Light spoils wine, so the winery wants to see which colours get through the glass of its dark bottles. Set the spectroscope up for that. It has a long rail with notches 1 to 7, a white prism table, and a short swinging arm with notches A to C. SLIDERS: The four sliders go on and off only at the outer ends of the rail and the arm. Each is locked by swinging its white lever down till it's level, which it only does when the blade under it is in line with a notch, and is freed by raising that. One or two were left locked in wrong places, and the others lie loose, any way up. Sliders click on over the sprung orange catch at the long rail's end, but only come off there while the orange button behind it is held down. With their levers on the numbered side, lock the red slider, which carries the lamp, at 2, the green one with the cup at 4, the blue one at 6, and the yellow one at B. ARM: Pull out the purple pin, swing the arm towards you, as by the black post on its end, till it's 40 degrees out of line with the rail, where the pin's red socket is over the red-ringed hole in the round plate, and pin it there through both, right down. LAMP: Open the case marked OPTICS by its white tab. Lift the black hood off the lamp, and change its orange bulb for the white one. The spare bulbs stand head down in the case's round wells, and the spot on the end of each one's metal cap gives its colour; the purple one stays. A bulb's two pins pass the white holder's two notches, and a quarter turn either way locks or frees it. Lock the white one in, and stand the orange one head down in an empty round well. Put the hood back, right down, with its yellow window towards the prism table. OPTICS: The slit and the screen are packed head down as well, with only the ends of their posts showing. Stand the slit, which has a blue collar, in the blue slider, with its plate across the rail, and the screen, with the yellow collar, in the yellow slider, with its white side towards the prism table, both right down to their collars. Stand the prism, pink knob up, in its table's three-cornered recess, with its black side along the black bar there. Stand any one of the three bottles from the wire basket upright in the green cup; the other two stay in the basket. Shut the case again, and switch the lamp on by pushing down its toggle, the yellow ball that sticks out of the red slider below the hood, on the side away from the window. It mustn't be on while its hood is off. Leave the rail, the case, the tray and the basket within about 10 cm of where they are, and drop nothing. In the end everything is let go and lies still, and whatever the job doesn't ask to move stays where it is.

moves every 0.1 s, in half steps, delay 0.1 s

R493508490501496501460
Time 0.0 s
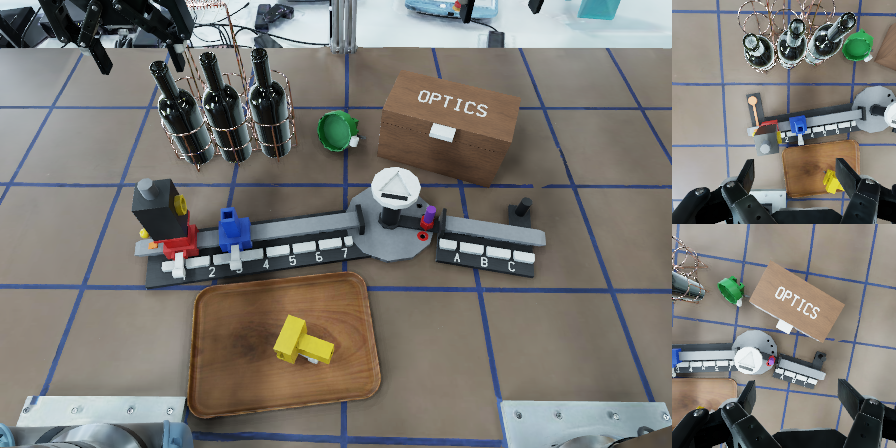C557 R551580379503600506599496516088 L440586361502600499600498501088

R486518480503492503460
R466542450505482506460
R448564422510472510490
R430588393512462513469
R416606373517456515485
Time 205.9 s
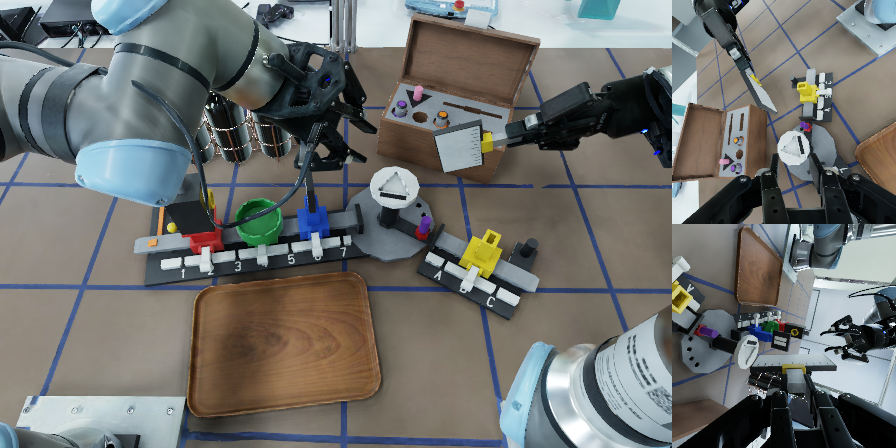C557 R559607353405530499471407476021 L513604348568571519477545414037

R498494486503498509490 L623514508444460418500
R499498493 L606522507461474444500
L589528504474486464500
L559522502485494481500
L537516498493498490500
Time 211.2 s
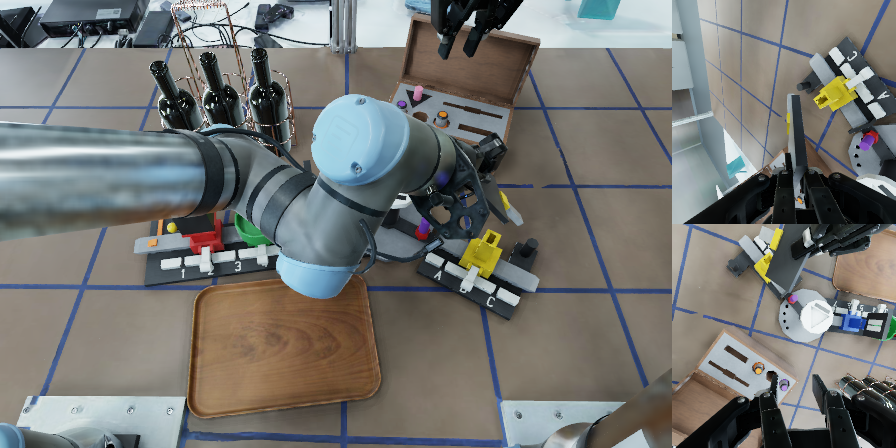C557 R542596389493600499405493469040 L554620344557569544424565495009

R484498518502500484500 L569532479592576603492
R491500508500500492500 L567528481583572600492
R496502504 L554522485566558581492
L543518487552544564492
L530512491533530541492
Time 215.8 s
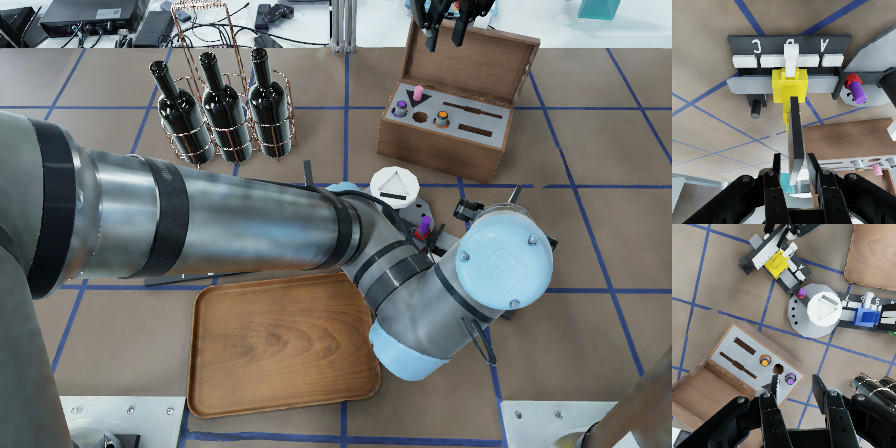C557 R539597392500600500404500471040 L563633336537571561415500552033

R507610595499554501500 L406352438489500505500
R507632615501564501500 L377352443483500511500
R508646628501572501500 L341380457471500516500
R507654636500576500500 L314406469465500522500
R509652632500574500500 L294430477460500524500
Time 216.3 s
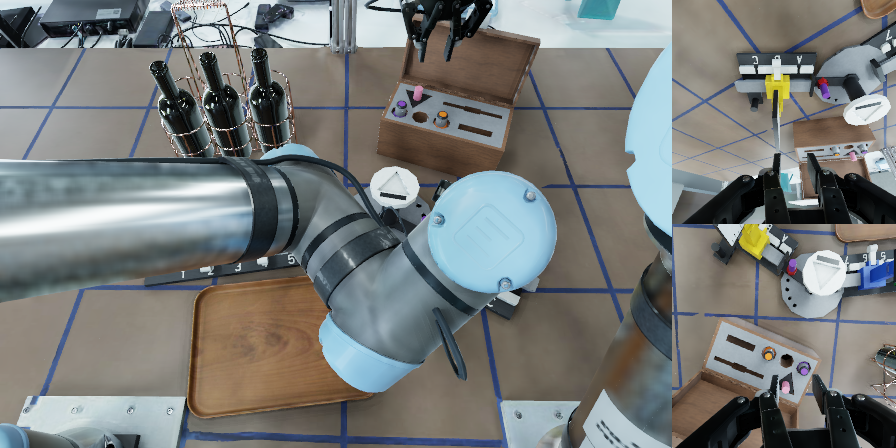C557 R540613406500600500400500498040 L549615329534576556415500552033

R508646628500572500500 L283444482457500527500
R507618603500558500500 L278452484455500526500
R505594581500546500500 L276456484454500527500
R503562552500530500500 L276456484454500527500
R502536531500518500500 L276458484454500527500
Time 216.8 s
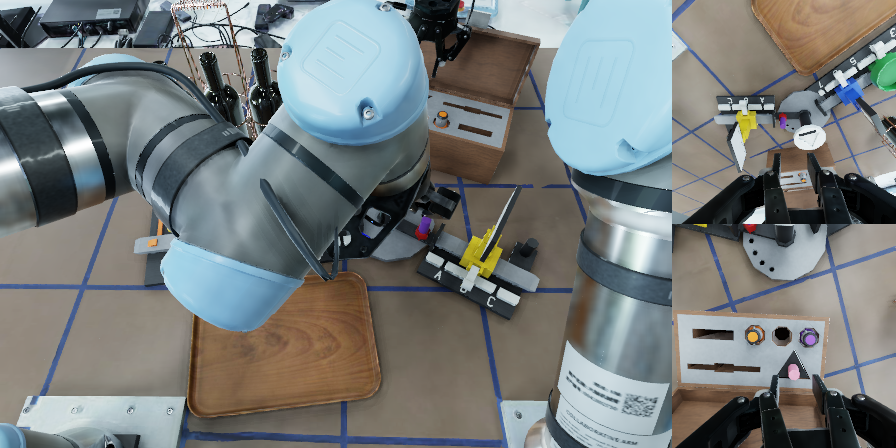C557 R541634424500600500405500533040 L513606327521591535415500552033

R502520517500508500500 L276454484454500527500
R503510509 L276452484454500527500
R501504504 L285454485455500526500
L295456484457500524500
L333462487466500519500
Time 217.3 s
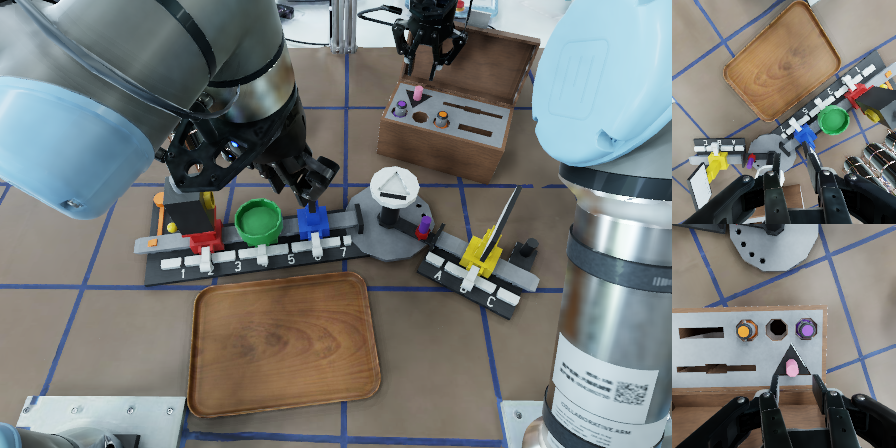C557 R541636426500600500407500536040 L480600325506599512415499552033

L369470489473500515500
L415478492483500508500
L448484494490500504500
L472488496
L486492497
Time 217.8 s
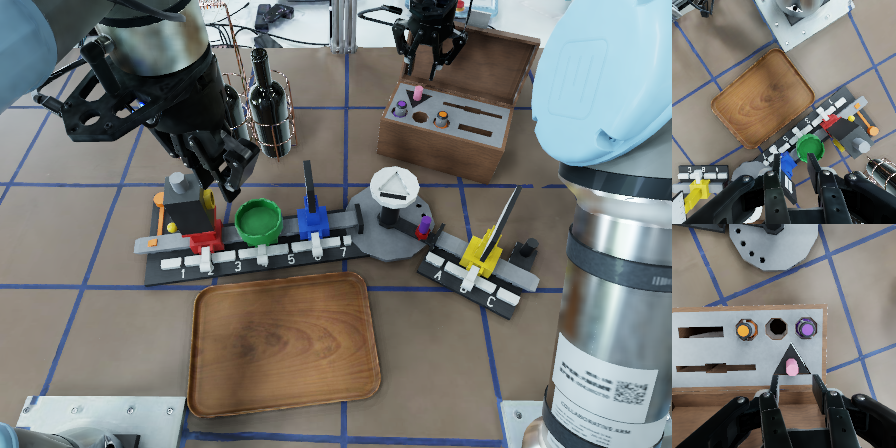C557 R541636426500600500407500536040 L464597324500600500414500552033

L493494498
L497494500
L500494500
L500496500
hold
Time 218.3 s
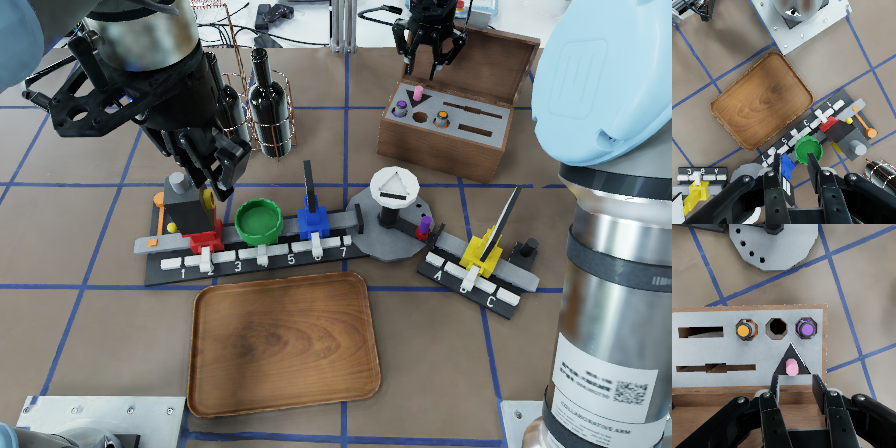C557 R541636426500600500407500536040 L463596324501600500415500552033

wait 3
R501516499
R501532499
R501556499
R501578499
R503580500
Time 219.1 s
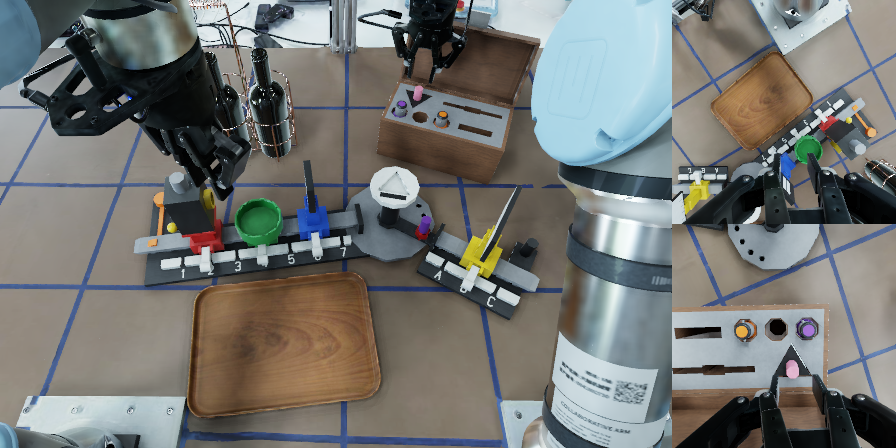C557 R541640426500600500407500536040 L463596324501600500415500552033

R501572499
R501552499
R501534499
R500520500500500500460
R500510500500500500460
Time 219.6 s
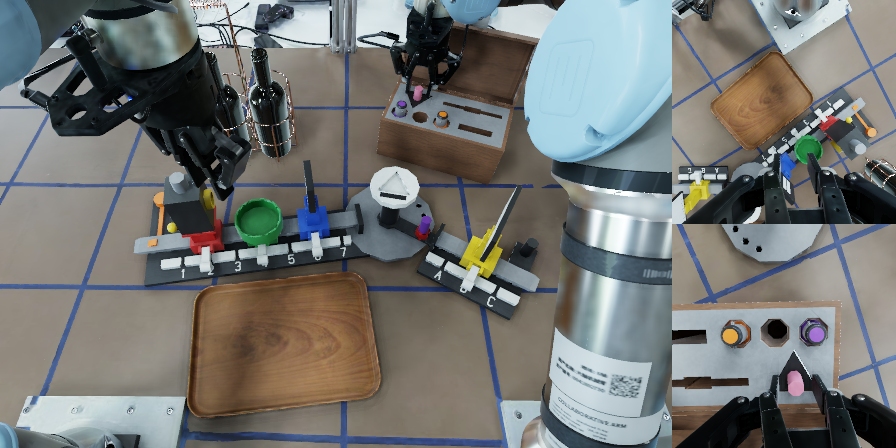C557 R542648426500600500407500536040 L463596324501600500415500552033

R501506501500500500460
hold
R500500500500500500471
R500498500500500500483
R500498500500500500483
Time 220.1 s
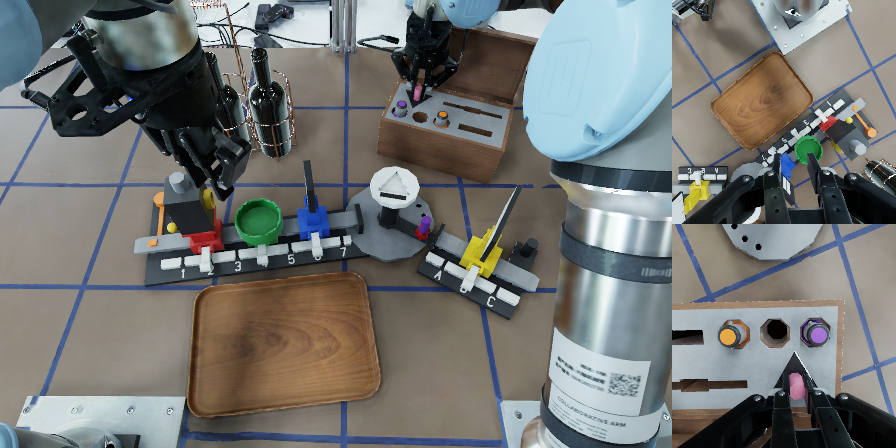C557 R542649426500600500407500536017 L463596324501600500415500552033

R500490500500500500483
R500480500
R500462500
R500444500
R500416500
R501394501
R501396501
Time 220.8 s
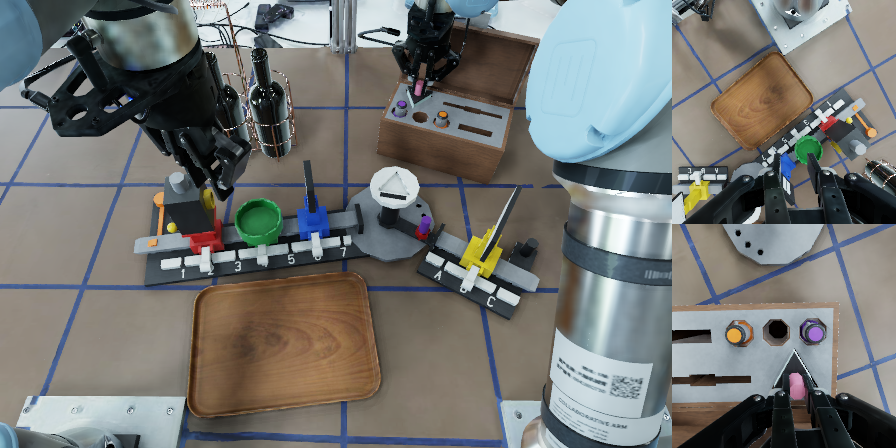C557 R542643425500600499407500536017 L463596324501600500415500552033

R499404501
R499430501
R499452501
R500470500
R500480500
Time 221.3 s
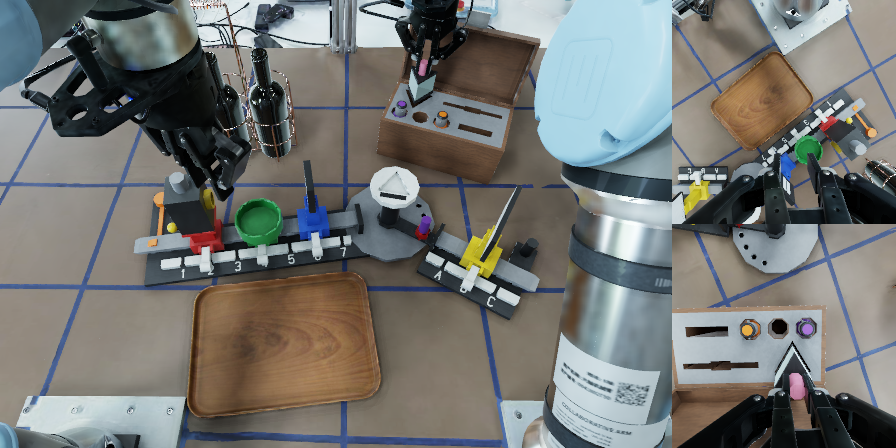C557 R542632426500600499407500536017 L463596324501600500415500552033

R500488500
R500494500
hold
hold
hold
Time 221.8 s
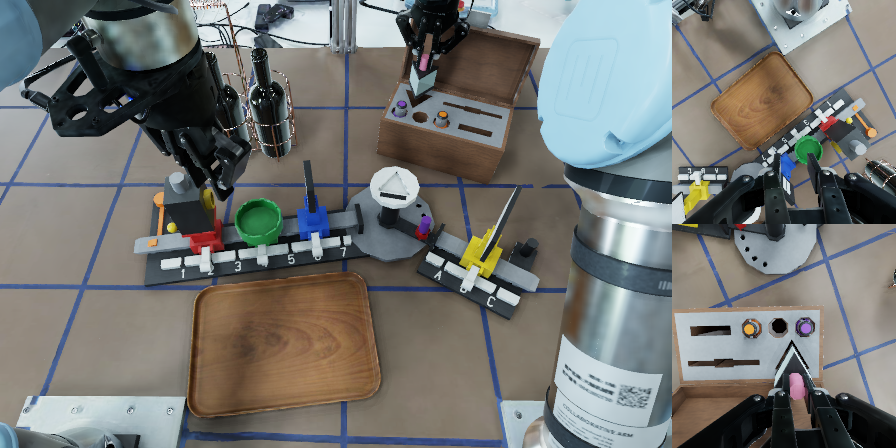C557 R542630426500600500407500536017 L463596324501600500415500552033

R500504500
R500504500
R499504499
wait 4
R499492496500490500490
R497480491500478500490
R494450476500446500490
R491420462500418500490
R486384447500384500490
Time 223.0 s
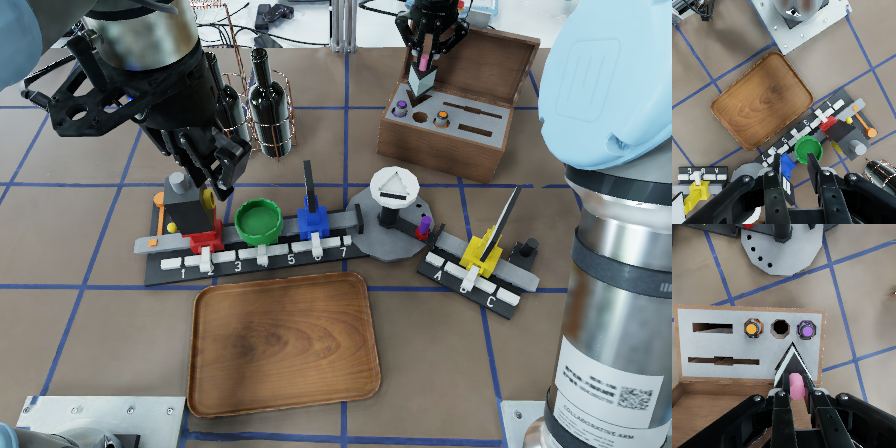C557 R541628424500600500403500523017 L463596324501600500415500552033

R483360436500360500490
R481348427503344500490
R480344420503336500490
R475366400503330500490
R471390385503328500490
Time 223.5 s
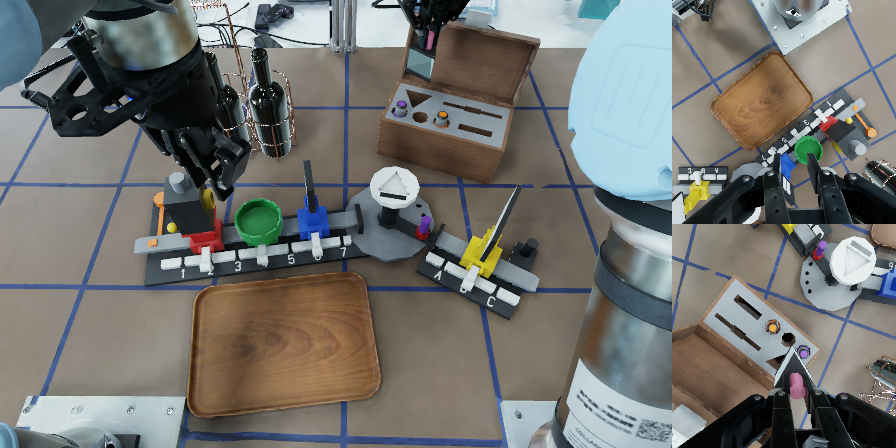C557 R538608414500600500414500449017 L463596324501600500415500552033

R464426363501328499490
R461456345501326499490
R458480336501326499490
R457496332501326499490
R459528343501326499490
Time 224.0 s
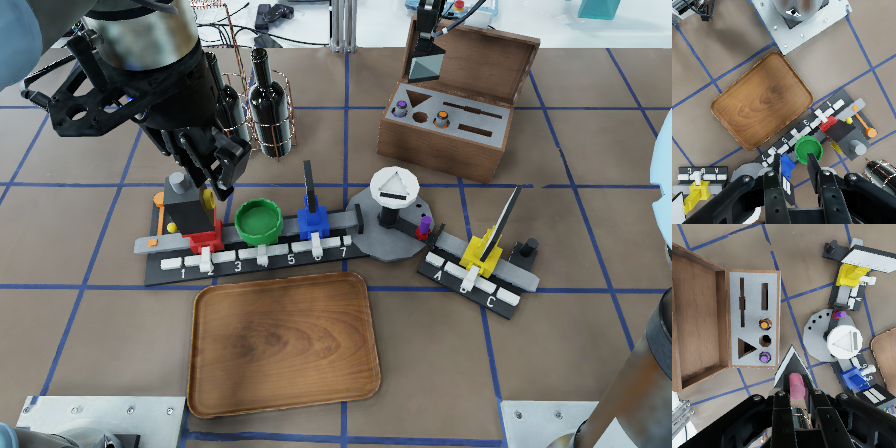C557 R533599392500600500487500401017 L463596324501600500415500552033

R463558356501326499490
R467592375501326499490
R472618389501326499490
R475628403501336499490
R478630413500344500490
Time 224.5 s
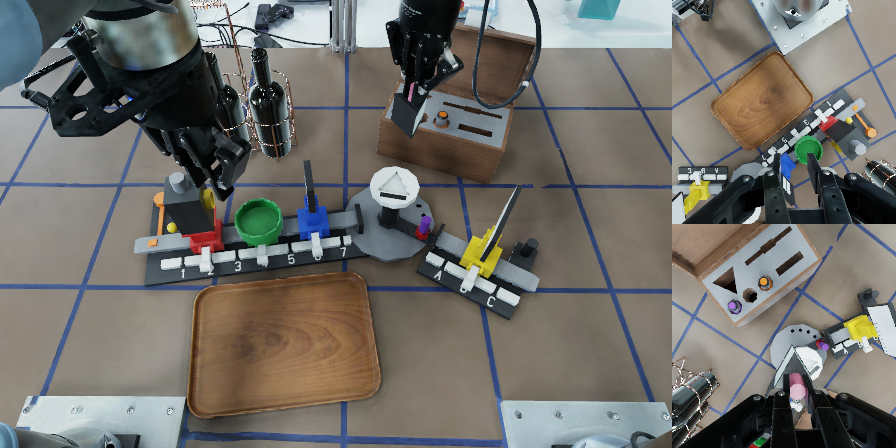C557 R528609374500600501563501423017 L463596324501600500415500552033

R482606432500376500490
R487584446500402500490
R492554466500436500490
R495530480500462500490
R499514490501480501490
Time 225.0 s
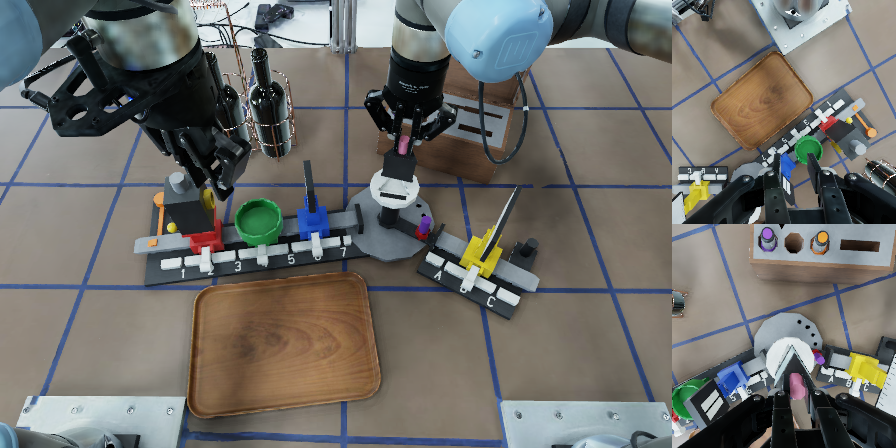C557 R525625364500600500597500476017 L463596324501600500415500552033

R499506496501490501490
hold
hold
hold
hold
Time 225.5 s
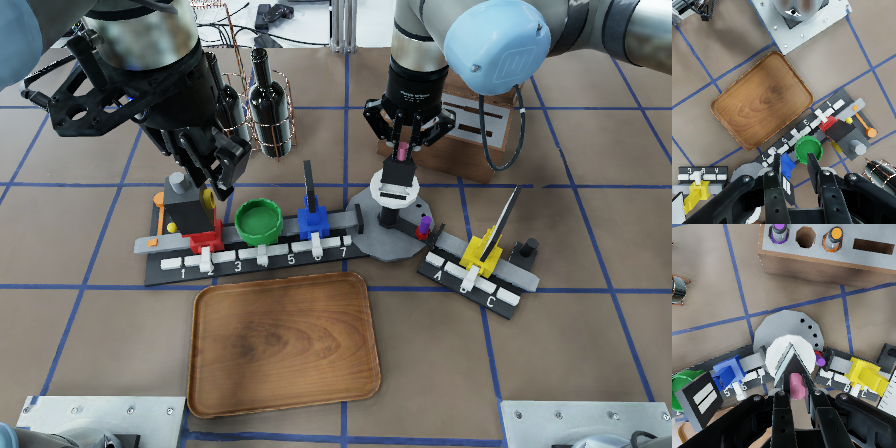C557 R525626363499600500598501480017 L463596324501600500415500552033

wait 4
R497506500501500499490
R497512500504500499490
R496524501
R496534498
R497536500
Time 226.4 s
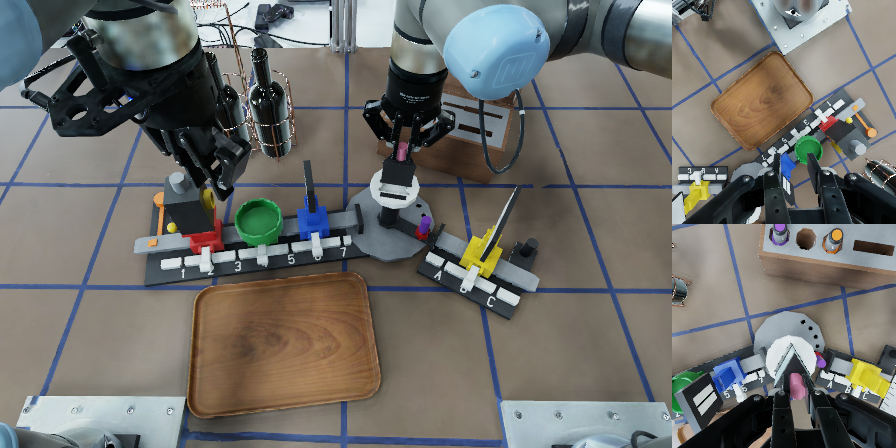C557 R525627363499600502598501480017 L463596324501600500415500552033

R499534499
R499526499
R499518499
R499512499
R499508499
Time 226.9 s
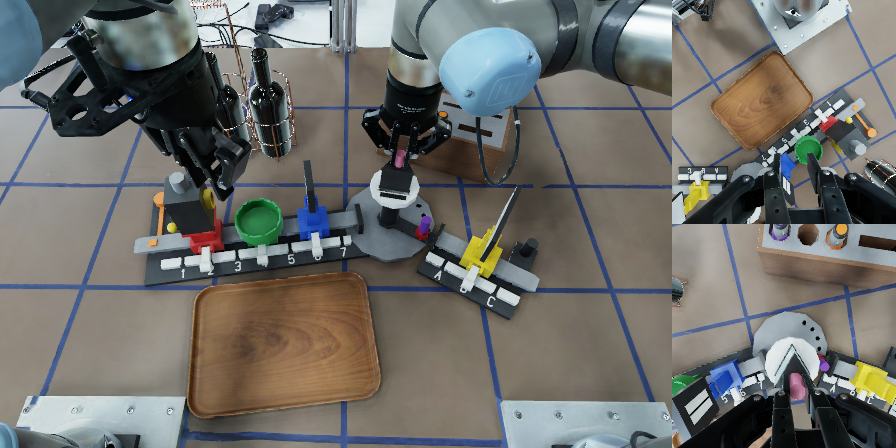C557 R524631363499600503598501480017 L463596324501600500415500552033

R500504500
R499504499
hold
hold
hold
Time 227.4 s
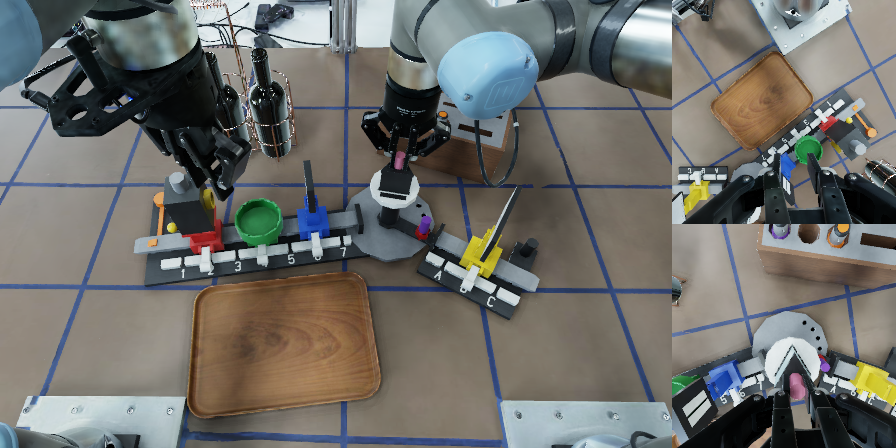C557 R524632363500600503598501480017 L463596324501600500415500552033

hold
R500498500500498500519
R500498500500498500519
R500490500500498500519
R500480500500500500519
R503448503501500501540
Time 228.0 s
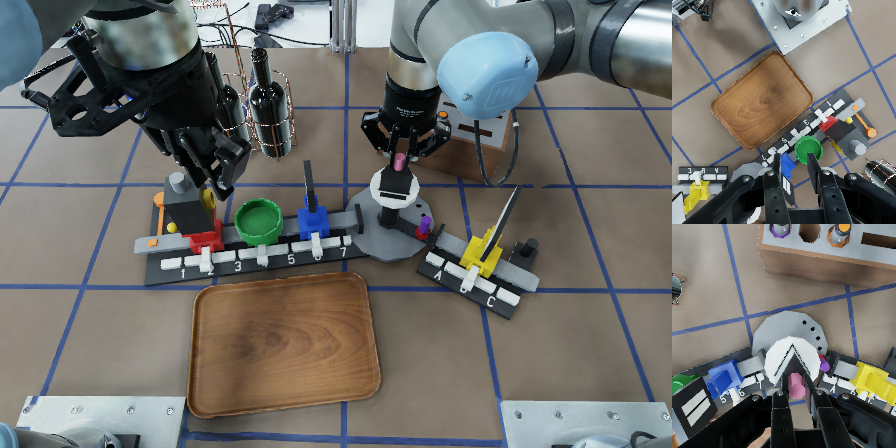C557 R524631363500600502598501481035 L463596324501600500415500552033

R505418509501502501527
R523400539503504500526
R539392570504506499526
R560396611506508497516
R578402641509510497500
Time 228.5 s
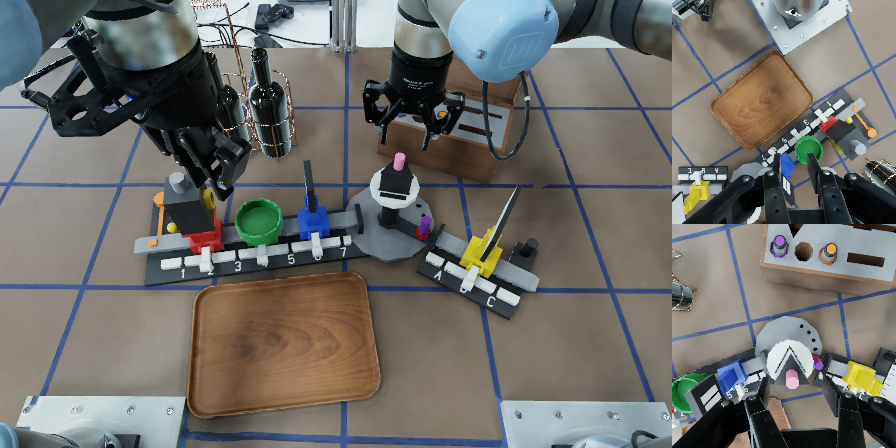C557 R527619368500600504598501479062 L463596324501600500415500552033

R593424665510510496500
R601440680510512496500
R606462691510512496500
R609478694510512496500
R610488698510512496500
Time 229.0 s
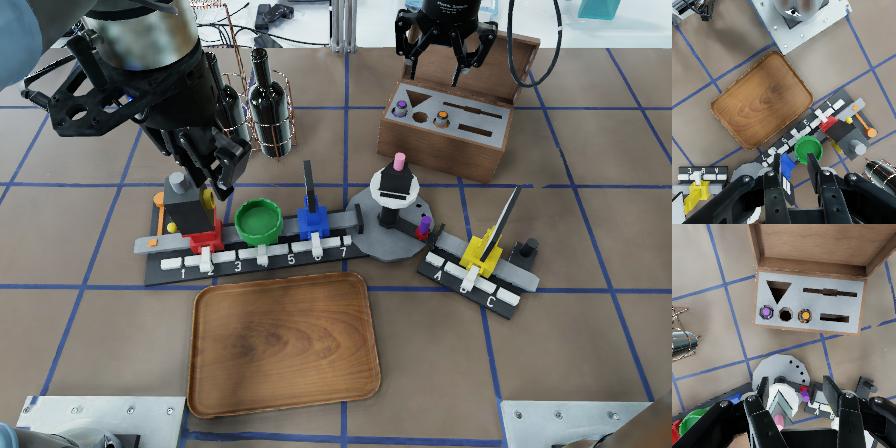C557 R541609394502600508597501474062 L463596324501600500415500552033

R612494700510512496500
R612498700510512496500
R612500700510514496500
R608500693509512495500
R604502683507512496500
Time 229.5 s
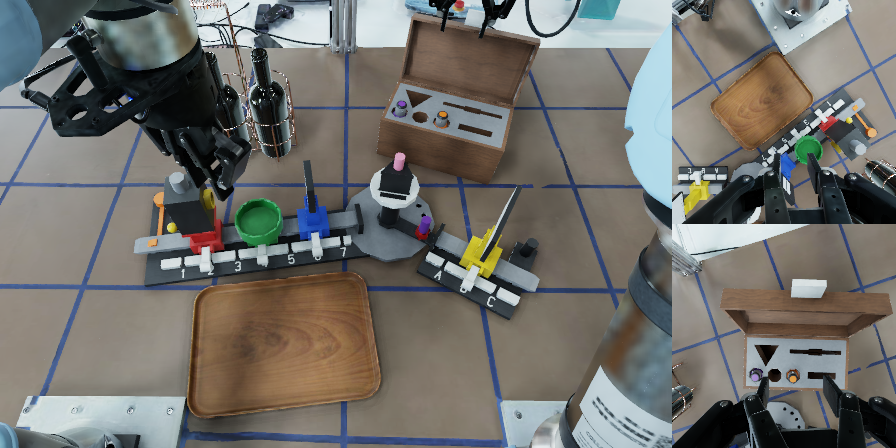C557 R557608424504599513595500468062 L463596324501600500415500552033

R585502648507510496500
R567502618506508497500
R544502576504506499500
R528502548
R516500526
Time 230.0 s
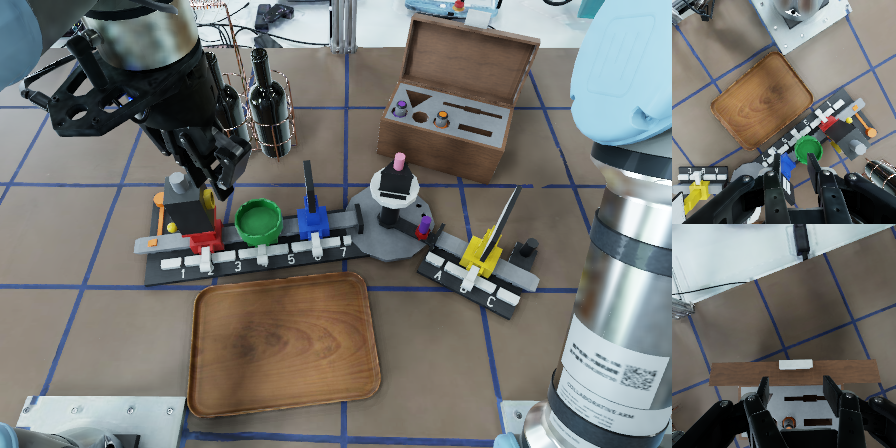C557 R567608443506598516593500464062 L463596324501600500415500552033

R510500513
R505500506
R503500503
R503502500
hold
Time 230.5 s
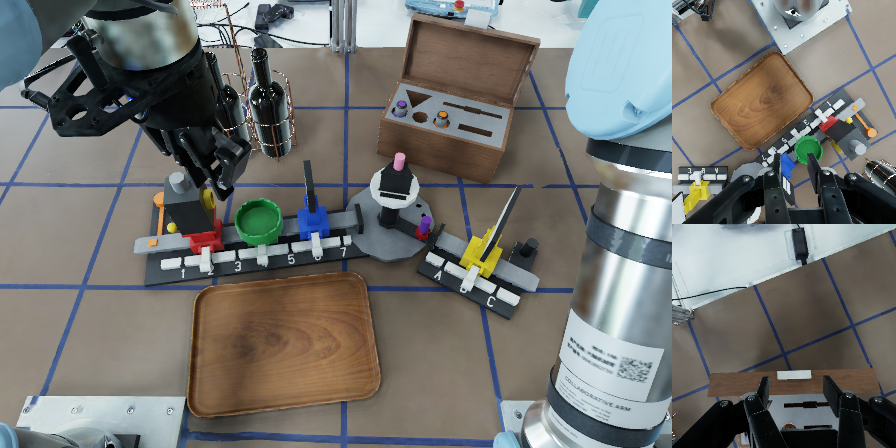C557 R568608444506598516593500463062 L463596324501600500415500552033

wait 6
R500496500
R499496501
R499496501
hold
hold
hold
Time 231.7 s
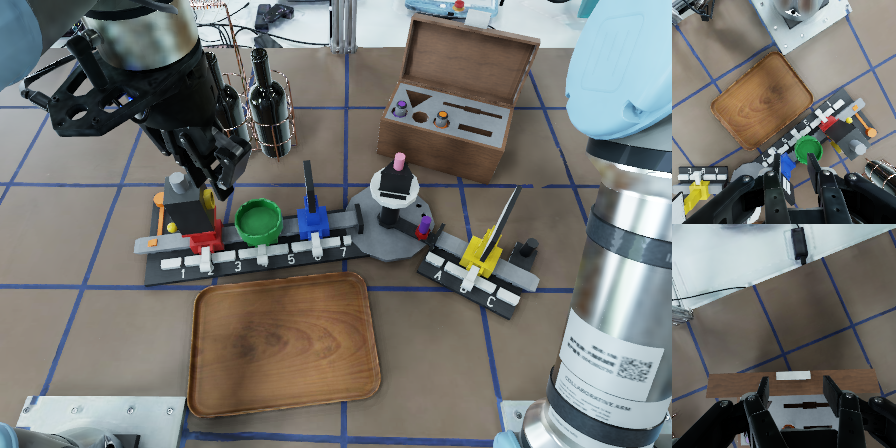C557 R568608444507598516593500463062 L463596324501600500415500552033

hold
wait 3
R500516500
R500528500
R503550503
R503568506497498500500
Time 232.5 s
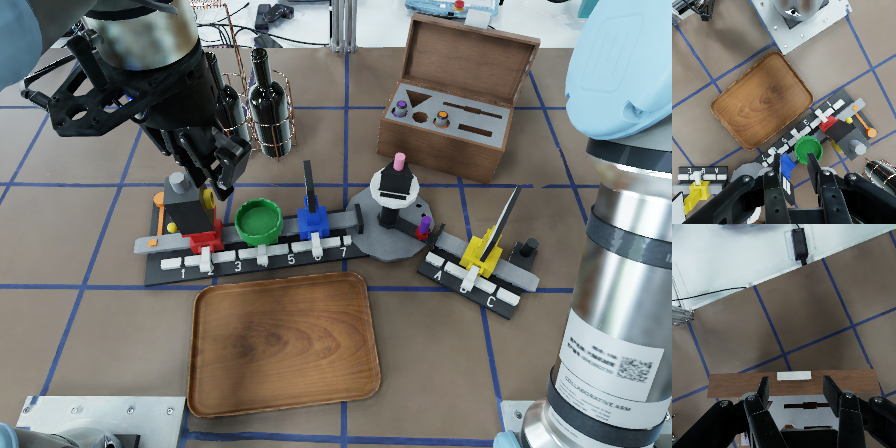C557 R568610444507598517593500463062 L463596324501600500415500552033

R503568506
R504562507
R504544504
R503530503
R501518501500500500460
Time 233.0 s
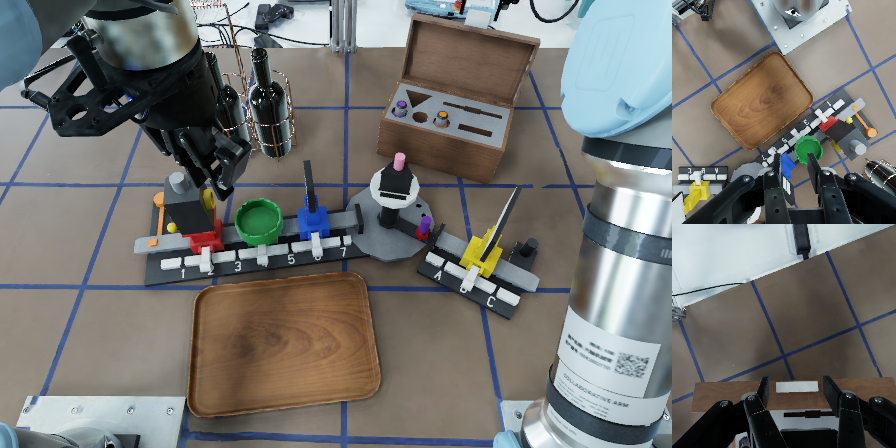C557 R568617445507599516593500464062 L463596324501600500415500552033

R501510501500500500460
R501506501500500500460
R501504501
R501502499500500500460
R500502500500500500460
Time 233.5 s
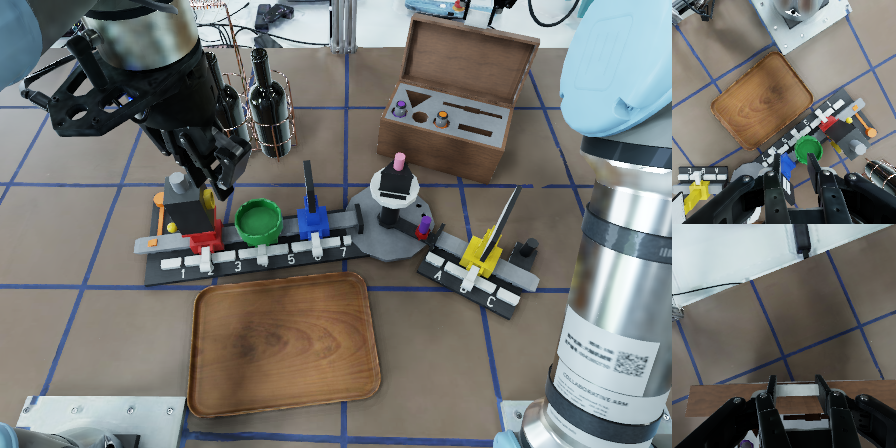C557 R569619445507599516593500464045 L463596324501600500415500552033

R500502500500500500460
R500502497500500500460
hold
R497496491504500499490
R493492484510500496490
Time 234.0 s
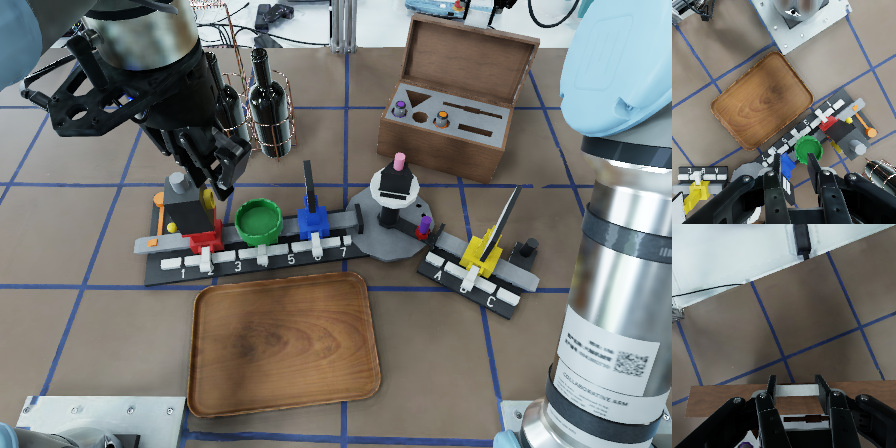C557 R569619446507598517593500464046 L463596324501600500415500552033

R490484469524500491490
R484476454536500485490
R476472437550500480490
R471468423560500476490
R467472413566500474490
